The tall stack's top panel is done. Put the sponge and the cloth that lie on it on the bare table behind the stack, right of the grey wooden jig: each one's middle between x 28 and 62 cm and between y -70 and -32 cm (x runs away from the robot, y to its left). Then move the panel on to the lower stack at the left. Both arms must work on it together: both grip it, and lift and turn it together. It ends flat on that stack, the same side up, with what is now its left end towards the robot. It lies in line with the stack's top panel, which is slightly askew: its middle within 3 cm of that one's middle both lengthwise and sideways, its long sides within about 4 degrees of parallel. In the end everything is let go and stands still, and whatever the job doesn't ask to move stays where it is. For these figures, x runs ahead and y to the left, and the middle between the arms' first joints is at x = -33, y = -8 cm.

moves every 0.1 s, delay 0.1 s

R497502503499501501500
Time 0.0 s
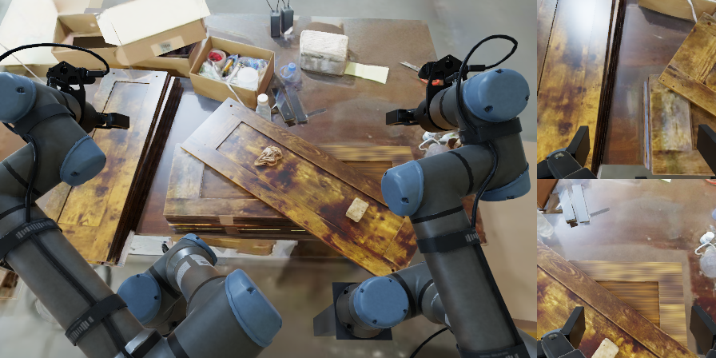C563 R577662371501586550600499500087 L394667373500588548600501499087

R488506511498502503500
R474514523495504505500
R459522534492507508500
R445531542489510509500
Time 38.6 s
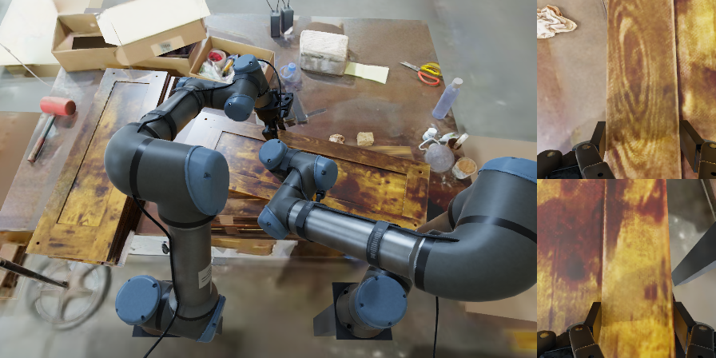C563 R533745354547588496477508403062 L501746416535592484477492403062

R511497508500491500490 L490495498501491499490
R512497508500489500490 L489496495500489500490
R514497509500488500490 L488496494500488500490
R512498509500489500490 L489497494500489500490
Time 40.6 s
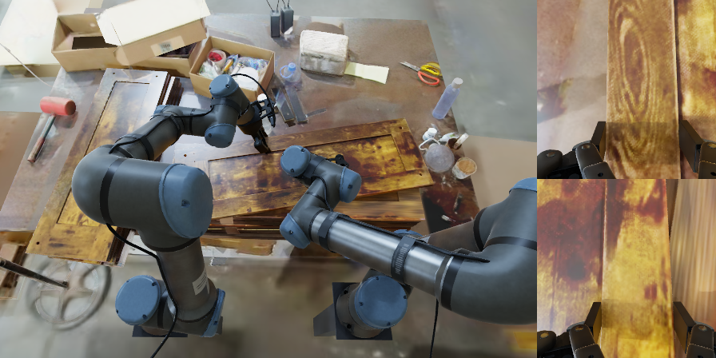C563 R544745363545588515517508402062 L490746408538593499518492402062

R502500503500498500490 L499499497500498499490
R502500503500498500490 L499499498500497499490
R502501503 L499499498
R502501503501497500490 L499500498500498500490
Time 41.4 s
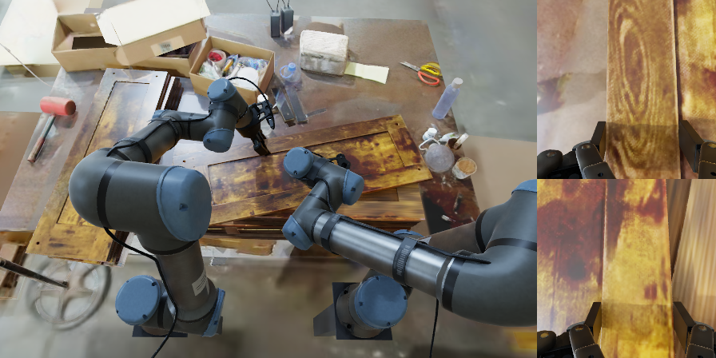C563 R545746365544588517522508403062 L489747407538592501523492403062

R502501503500498500490 L499499498501498500490
R502501502 L499500498
R501500501
hold
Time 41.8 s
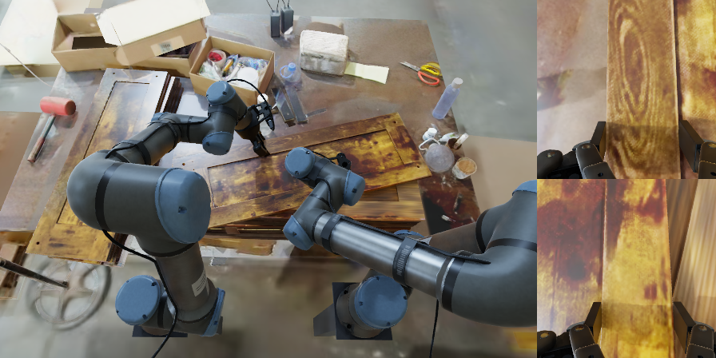C563 R545746365543588518524508403062 L488747406538593502525492403062

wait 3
R501501501 L500500500
L500501499
R500502500 L500502499
R500502500 L500503499
R500503500 L500503500
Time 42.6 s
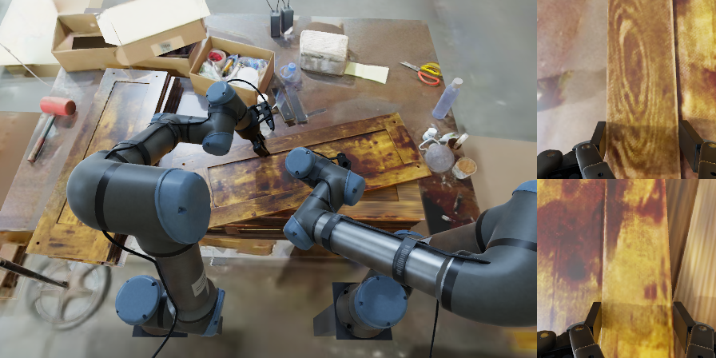C563 R545746366544588518524508403062 L489747406538592503525493403062

R500503501 L500504500
R500503500 L500504499
R500503500 L500504499
R500503500 L500504499
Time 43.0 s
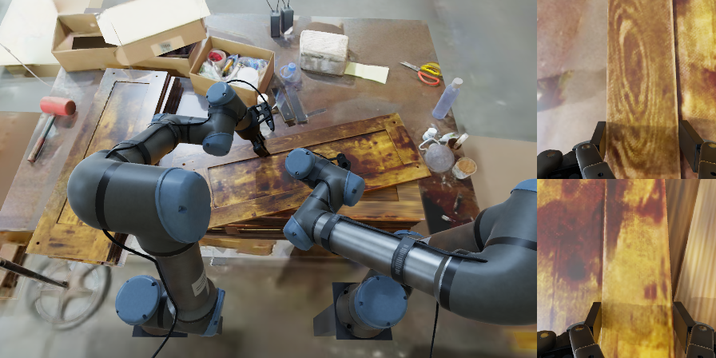C563 R546747366544588518524508403062 L489747406538592503525493403062

R500503500 L500504499
R499503500 L500504499
R499503500 L500504499
R499503500 L500505499
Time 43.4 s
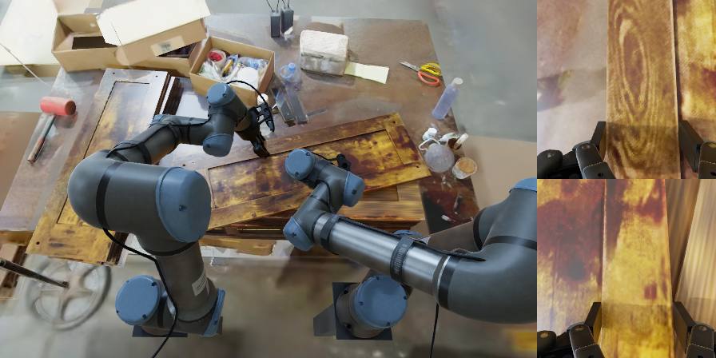C563 R546748366544588518524508403062 L489748406538592503525493403062

R500500500 L500500500
hold
hold
hold
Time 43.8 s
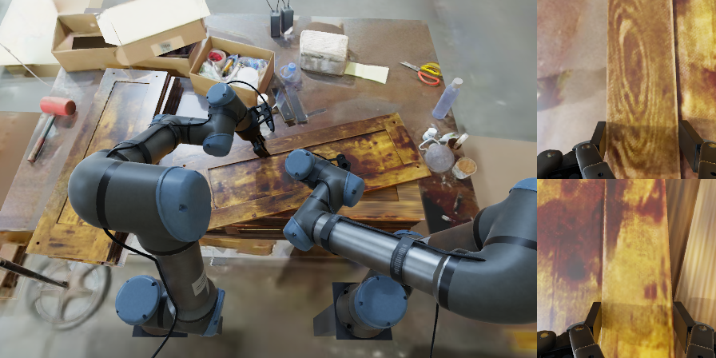C563 R546748366544588518524508403062 L489748406538592503525493403062

hold
L500501501
L500502501
L500503501
L499504500
L499504500
L500500500
hold
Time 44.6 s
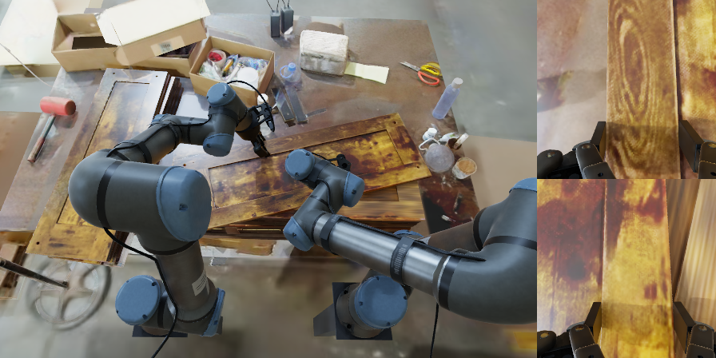C563 R546748366544588518524508403062 L489748406538592503525493403062

hold
hold
hold
R500501500500500500514 L500500500500500500514
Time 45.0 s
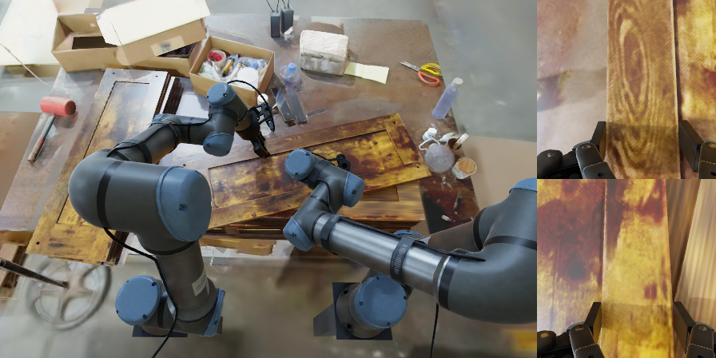C563 R546748366544588518524508403062 L489748406538592503525493403062

R500501500500500500505 L500500500500500500506
R500501500500500500505 L500500500500500500506
hold
hold
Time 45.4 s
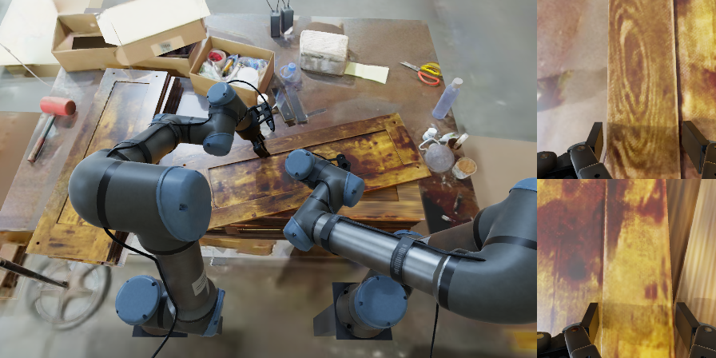C563 R546748366544588518524508403067 L489748406538592503525493403068

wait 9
L500501500
R500501500
L500502500
R500502500 L500502500
L500502500
R500502500 L500502500
L500502500
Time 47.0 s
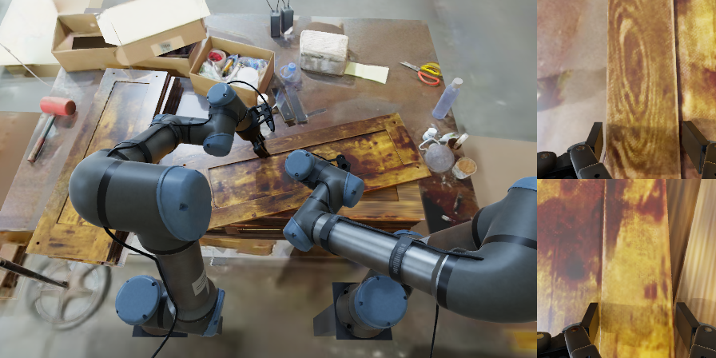C563 R546748366544588518524508403067 L489749406538592503525493403068

R500502500 L500502500
L500502500
R500502500 L500502500
L500502500
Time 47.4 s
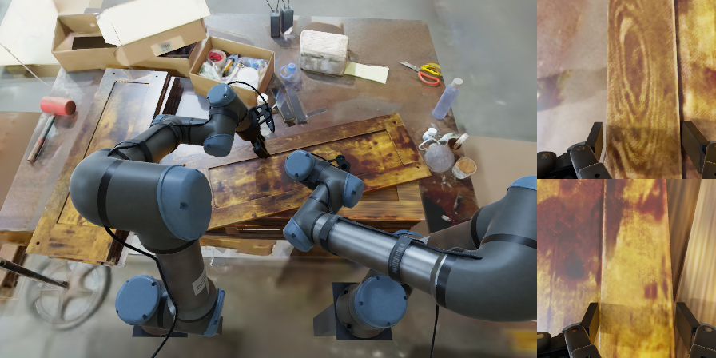C563 R546749366544588518524508403067 L489749406538592503525493403068

R500502500
R500502500 L500502500
R500500500 L500500500
R500500500
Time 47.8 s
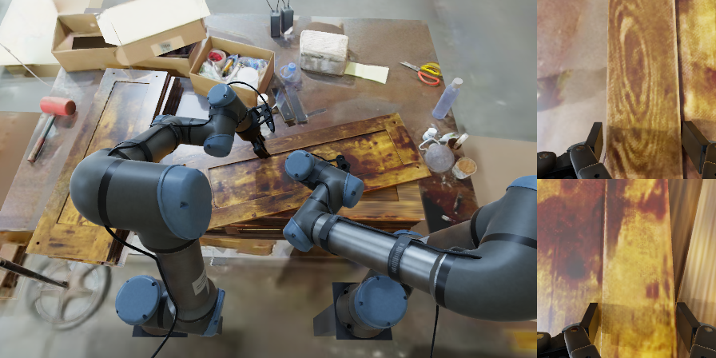C563 R546749366544588519524508403067 L489749407538592503525493403068

L500499500
L500498500
R500499500 L500497500
L500497501
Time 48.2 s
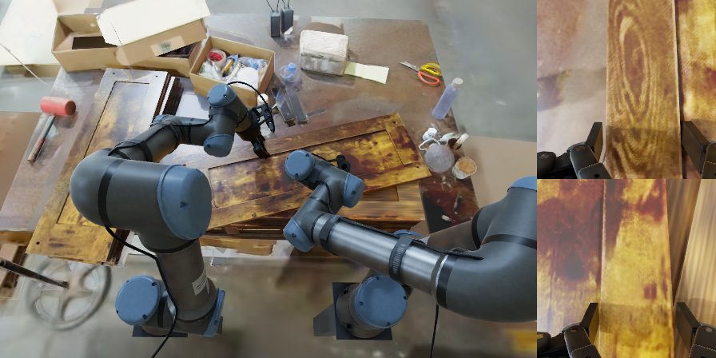C563 R546749366544588518524508403067 L489749406538592502525492403068

L500498501
hold
L500500501
L500501501
hold
L500502500
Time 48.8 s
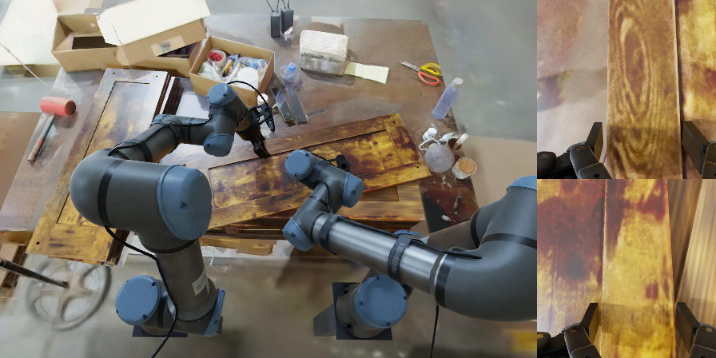C563 R545749366544588518524508403067 L489749407538592503525493403068

hold
L500502500
L500503499
L500503499
L499503499
L500500500
hold
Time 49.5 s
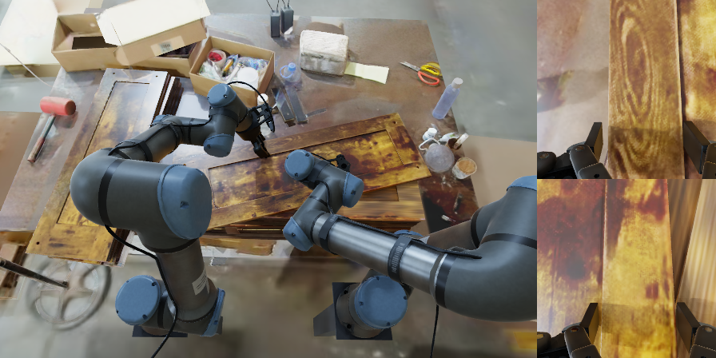C563 R545749366544588518524508403067 L489749407538592503525493403068

L500499500
hold
hold
R500499500 L500498500
R500499500500500500460 L500498500501500500460
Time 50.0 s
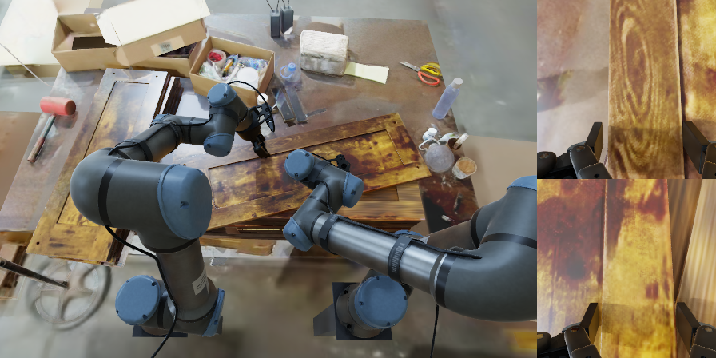C563 R545749366544588518524508403067 L489749407538592503525493403067

R500499500500500500460 L500499500501500500460
R500500500500500500460 L500499500501500500460
R500500500501500500460 L500500500500500500460
R500500500501500500460 L500500500500500500460
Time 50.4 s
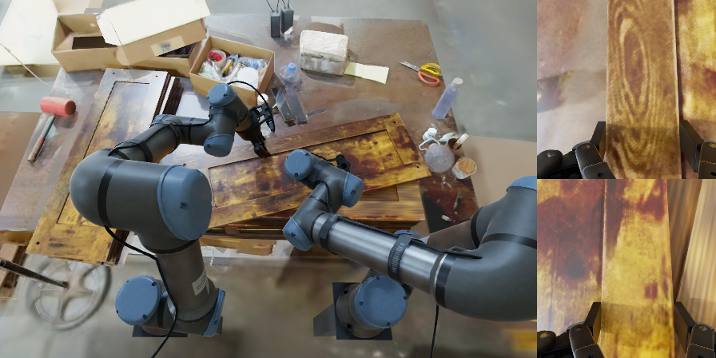C563 R545749366544588518524508403062 L489749407538592503525493403062

R500499500501500500460 L500500500500500500460
hold
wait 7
R498496501 L498496501
R497493502 L496493502
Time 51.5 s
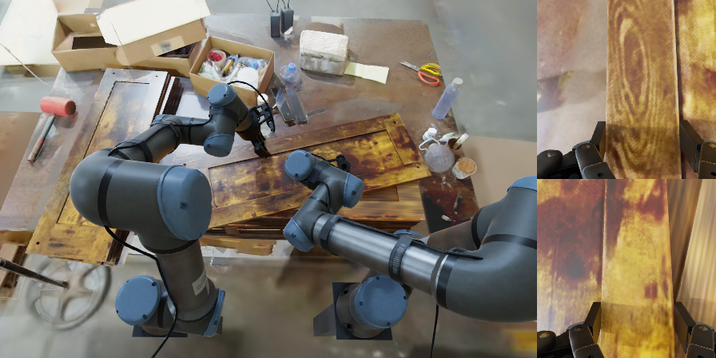C563 R545748366544588519524508403062 L489749407538592503525493403062

R491489505 L491489505
R487488507 L486488508
R484490508 L484489509
R485493508 L485491509
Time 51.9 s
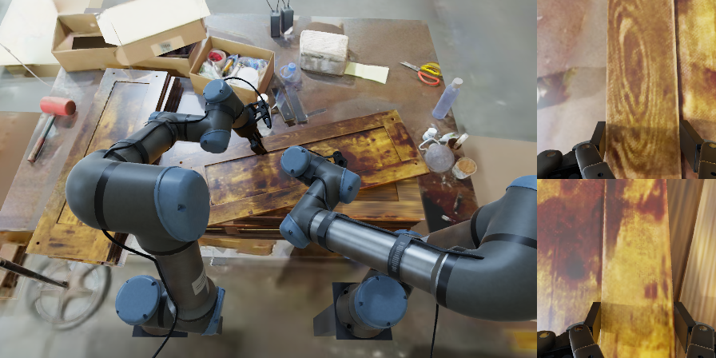C563 R541744368544588519524509403063 L484745409538592503525493403062

R486494508 L486493509
R487494508 L487493508
R486495507 L487493508
R486496508 L486493509
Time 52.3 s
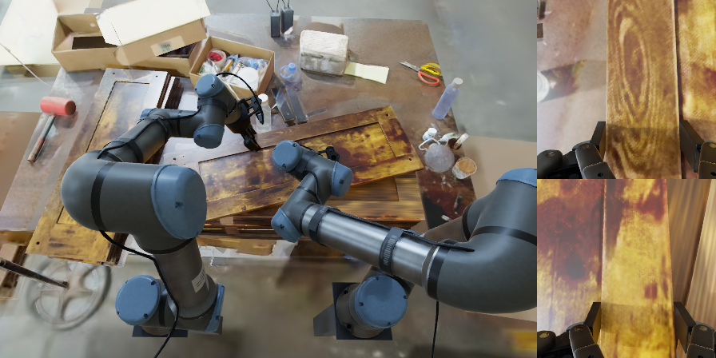C563 R536742370544588519524509403063 L479744411538592503525493403062

R485496508 L486494509
R487496508 L487494509
R487496508 L487495509
R486497509 L487494510
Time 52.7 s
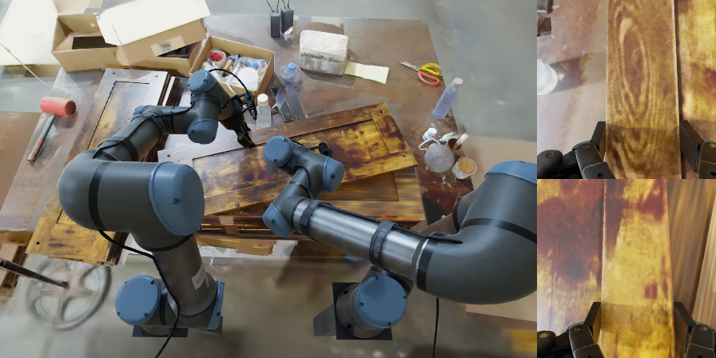C563 R531741373544588519524509403062 L475742413538592503525493403062

R486497509 L486495510
R487497508 L487495509
R487497508 L487496509
R486497508 L487497509
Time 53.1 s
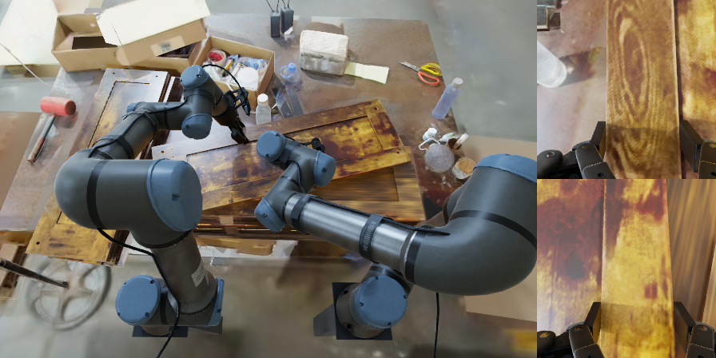C563 R526740376544588519524509403062 L470741416538592503525493403062

R486497509 L486497510
R487497509 L487497510
R487498509 L487496510
R487498509 L487497510
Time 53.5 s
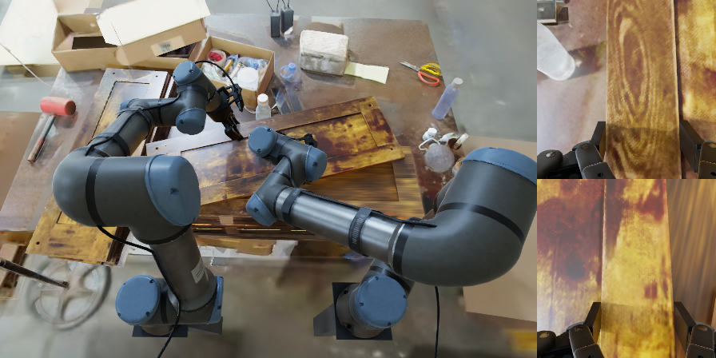C563 R521739379544588519524509403062 L464740420538592503525493403062

R486498509 L487497511
R487498509 L488497511
R487498509 L488497511
R487498510 L487497511
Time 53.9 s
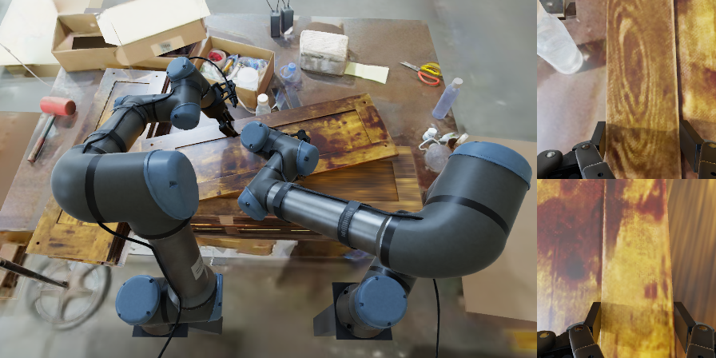C563 R517738382544588519524509403062 L460739422538592503524493403062

R487498510 L487497511
R487498510 L487497511
R487498510 L488498511
R487498510 L487498511
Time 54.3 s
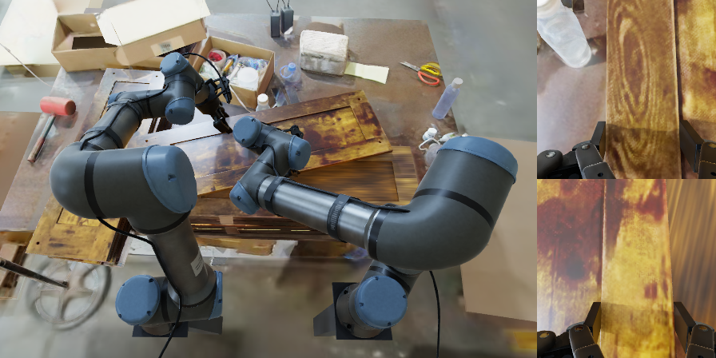C563 R511738386544588519524509403062 L455738426538592503525493403062

R487498510 L487498511
R487498510 L487497511
R487498510 L487498511
R487499510 L487498510
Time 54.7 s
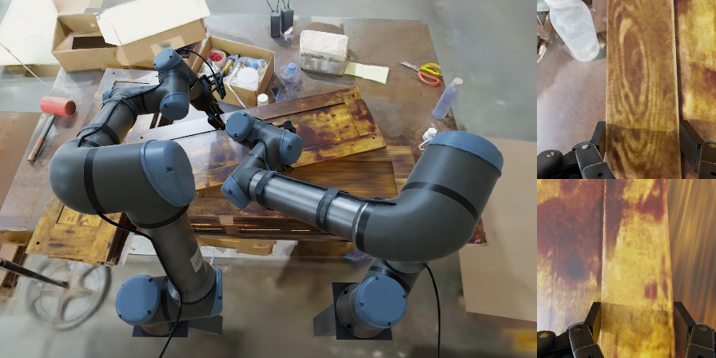C563 R507737389544588519524509403062 L450738430538592503525493403062

R487499510 L487498510
R488499510 L487498510
R488498510500499500490 L487498509500499500490
R488498511500498500490 L486498508500498500490
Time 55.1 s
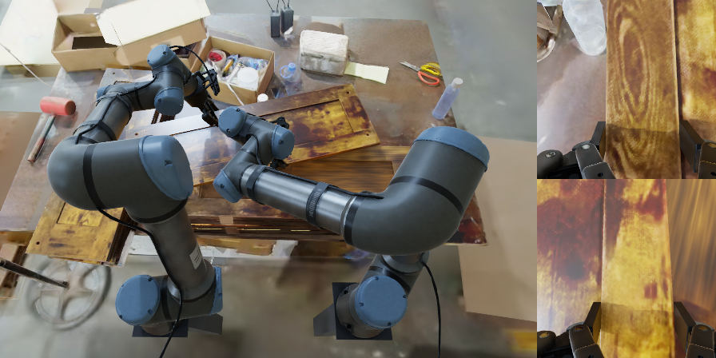C563 R503737392544588519524509403062 L446737432538592503525493403062

R488498512500497500490 L485498508500497500490
R489499512 L486498508
R490499512500496500490 L485498506500496500490
R490499513500496500490 L484498505501496500490
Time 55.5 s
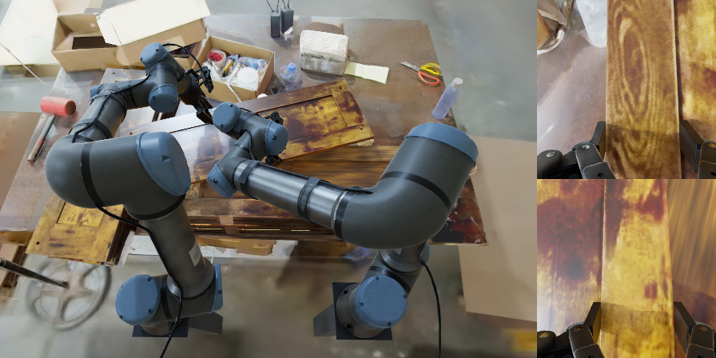C563 R499736396543588520527509404062 L441737434538593504528493404062

R491499514499494500490 L483498504501494500490
R490499513500495500490 L484497505501495500490
R492499513500494500490 L485498502500494499490
R491499513500494499490 L484497501501494500490
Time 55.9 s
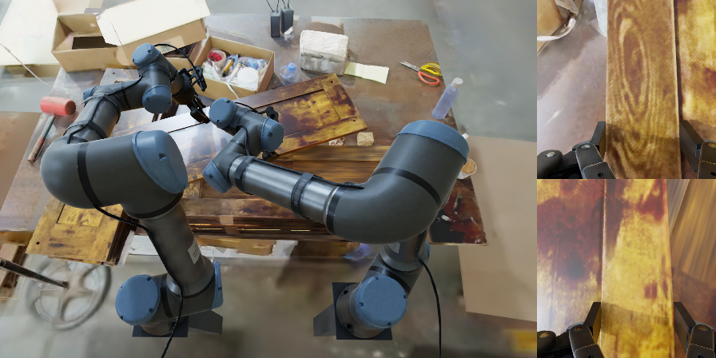C563 R495736401541588523535508407062 L434737435537592507535493407062

R491499514499493500490 L483497500501493500490
R492499514500494500490 L484497501501494500490
R492499514500493500490 L485498500501493500490
R492498514500493499490 L484498499501493500490
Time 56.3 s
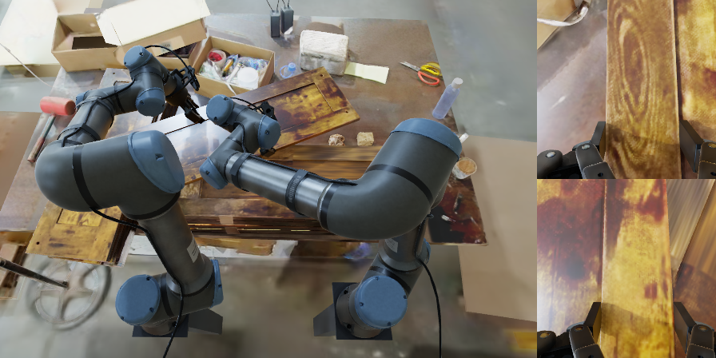C563 R492736406540588526543507410062 L428737435536593511543494410062

R491498514500493499490 L483497498501492500490
R491499513500493500490 L484497499501493500490
R491499513500493500490 L484497498501493500490
R490500514500493500490 L484497498501493500490
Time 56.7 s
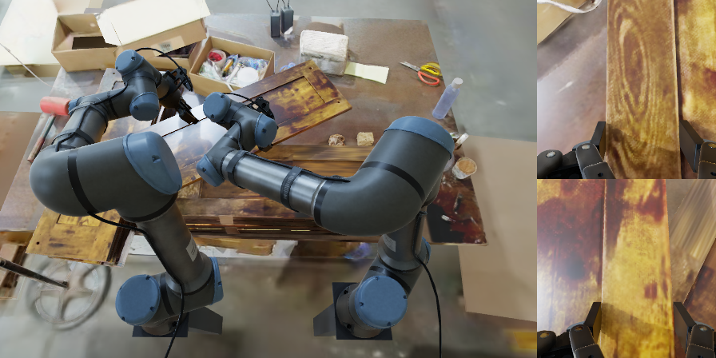C563 R488735410537588529550507414062 L423736433535593515551494414062

R489499514500493500490 L483497498501493500490
R490499513500493500490 L485498498501493500490
R490499513500493500490 L485498497501493500490
R489499513500493500490 L484498497501493500490
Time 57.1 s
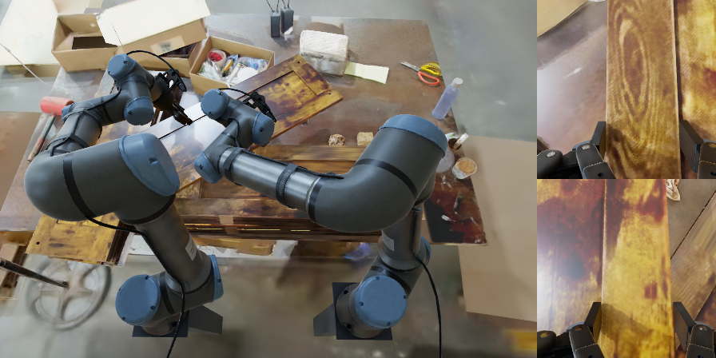C563 R485735415535588532558506419062 L417736432533592518558495419062

R489499514500493500490 L484497497501493500490
R489499513500493499490 L485498496501493500490
R489499513500493499490 L485498496501493501490
R488500512500493499490 L485498495501493501490
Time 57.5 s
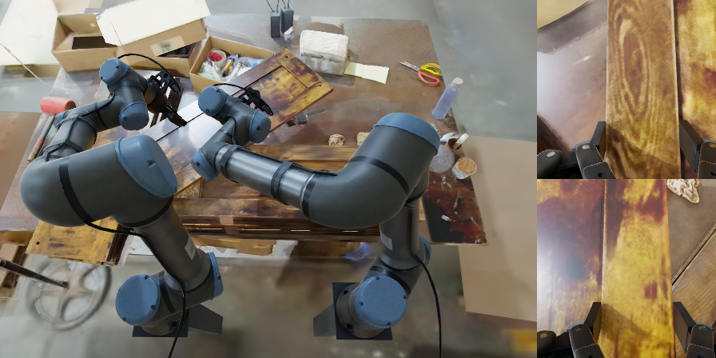C563 R480735419533588534565505424062 L412736430531592522565496424062

R488499513500493500490 L485498496500493500490
R488500512500493500490 L486498496501493500490
R488499512500493500490 L486498496501493500490
R488500512500493500490 L486499495501493500490
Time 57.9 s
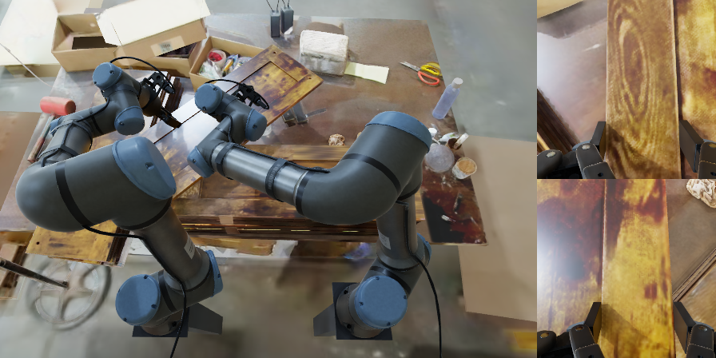C563 R477735422530588536570505429062 L407736428529593524571496430062

R487499512500493500490 L485499495501493500490
R488500512500493500490 L486499495501493500490
R488500511500493500490 L487498495501493501490
R487500511500493500490 L487499494500493501490
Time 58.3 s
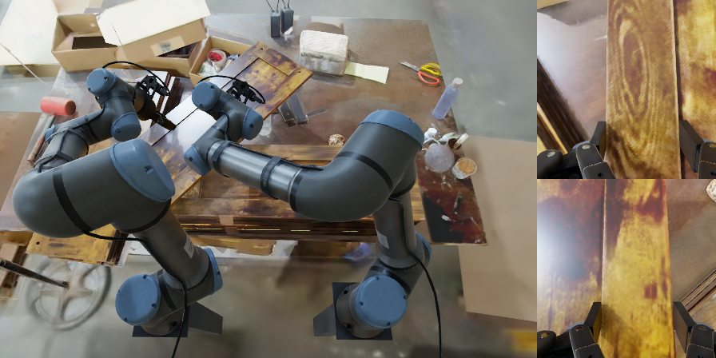C563 R472735427526588539577505437062 L402736426526592527577497437062

R487500511500493499490 L486499494500493501490
R487500511500493499490 L487499494501493500490
R487500511500493499490 L487499494501493500490
R487501511500493500490 L488499494501493500490
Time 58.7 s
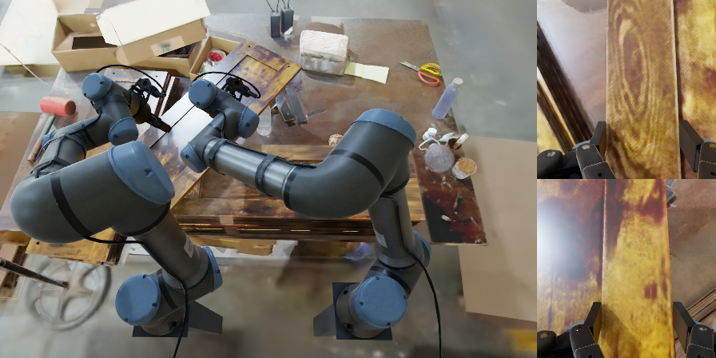C563 R467735430524588541583504444062 L397737423524593530583497444062

R486501511500493500490 L487499494501493501490
R487501510500493500490 L488499495501493501490
R487501510500493499490 L488500494501493501490
R487501510500493500490 L489500494500493500490
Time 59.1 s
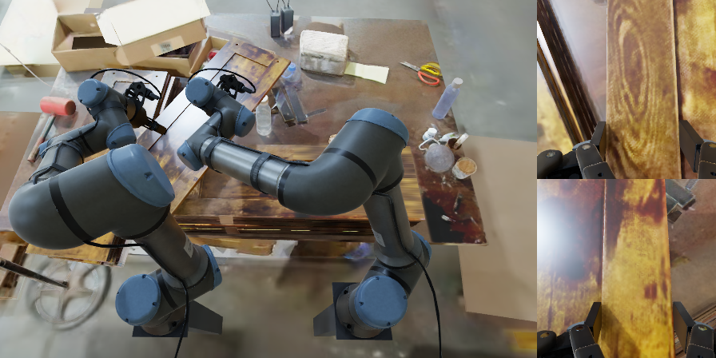C563 R462736434520588543587503451062 L393737421520593532587498451062

R486501510500493500490 L488500493501493500490
R486501510500493500490 L489499494501493500490
R486501510500494499490 L489500494501493501490
R486502510500493499490 L490500494500493501490
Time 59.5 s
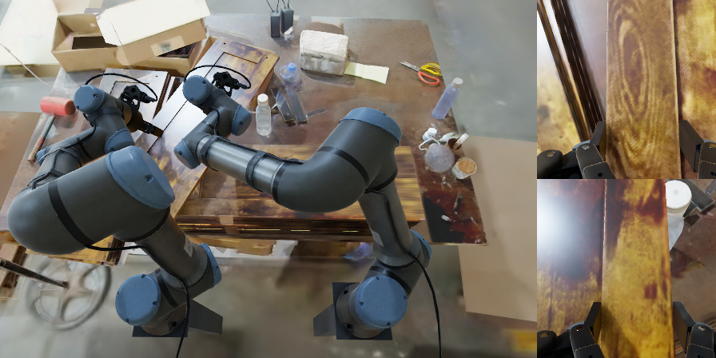C563 R457736437517588544591503459062 L390737418517593534591498459062

R486502509500493500490 L490501493500493501490
R486502509500493500490 L490501493501493500490
R486501509500494500490 L491500493501493500490
R485501509500493499490 L491500493501493500490
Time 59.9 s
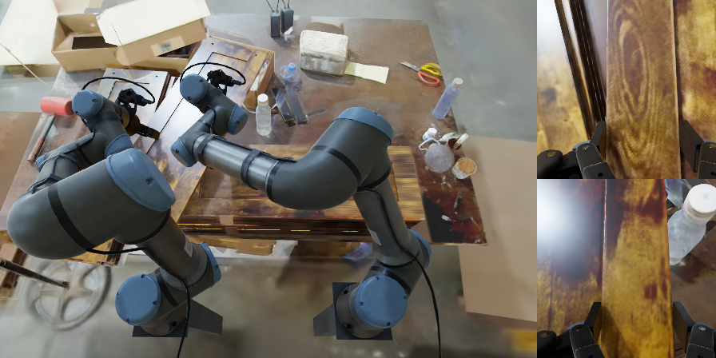C563 R452737440514588545594502467062 L387738415514593535594499467062

R485502509500493499490 L491501493500493501490
R486502508500493500490 L491501494501494501490
R485502508500494500490 L490501494501494501490
R485501507500494500490 L490500494501494500490
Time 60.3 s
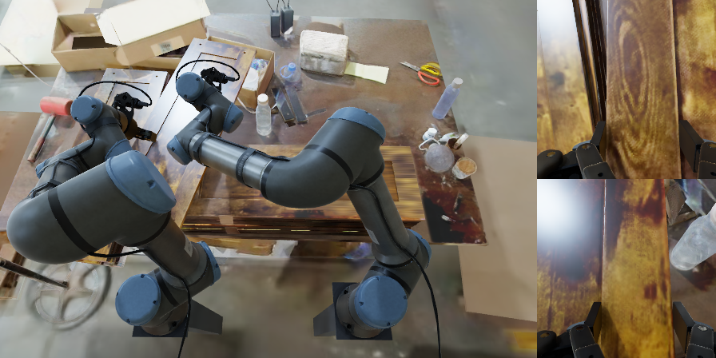C563 R448738442511588545596502474062 L384739413511593536597499474062

R484501507501494500490 L490501494500494500490
R485502506501494500490 L491501494500494500490
R484502505500495500490 L489501495500495501490
R483501505500496500490 L487500496501496501490
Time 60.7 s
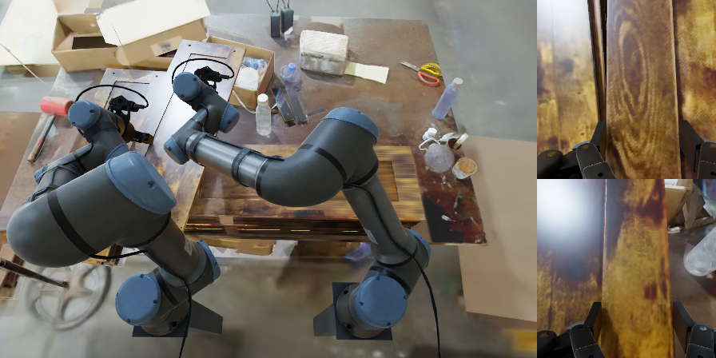C563 R442739444508588546598502481062 L381740410508593537598499481062

R483501503500497500490 L487500496501496501490
R484502503501497499490 L488501496501496500490
R484501502 L487501497
R483501501500498500490 L485500498
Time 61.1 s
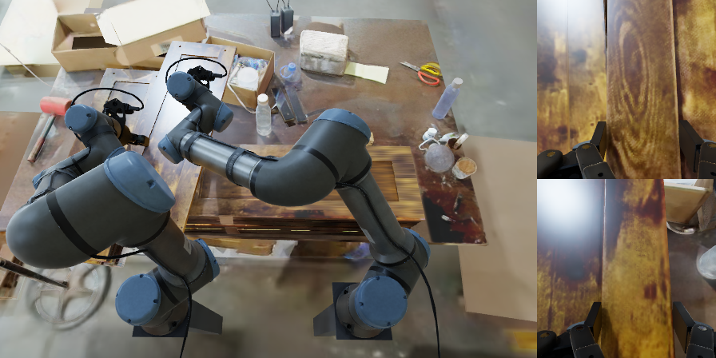C563 R436739445507588547599501484062 L377740408506592538599500485062

R483501500 L484500498
R484501500 L484500499
R484500499 L484500499
R484499498 L483500499
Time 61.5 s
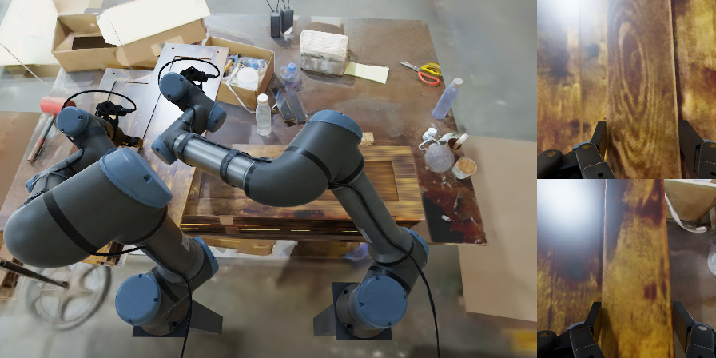C563 R430740444506588546599501486062 L370741407506592538599500485062

R483499498 L483499499
R484499498 L483499499
R484498499 L483498499
R484498498 L483497498
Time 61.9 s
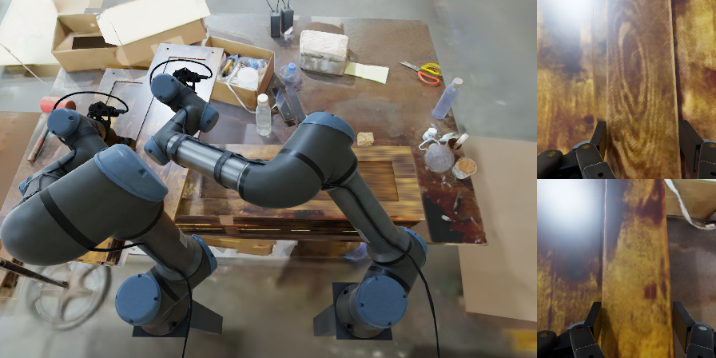C563 R425740443506588546599501486062 L366741406506592538599500485062

R483497498 L483497498
R484497498 L484497498
R484497498 L484497499
R484496498 L484496499
